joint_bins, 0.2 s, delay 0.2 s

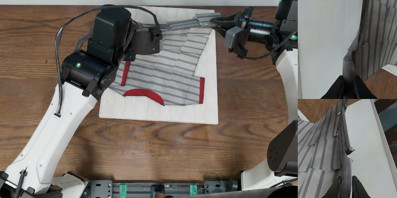R joints -7 102 88 -25 -71 -101, 444 -145 327, 37 90 -21, 47 1 88, 12. L joints -27 86 90 -38 -10 73, 408 85 356, 82 -20 -54, -56 -6 -83, 12. Camera 23 38 904, 33 -1 -95, 0 -100 1

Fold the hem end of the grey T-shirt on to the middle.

124 143 132 136 126 118 0 129 149 141 128 132 124 0
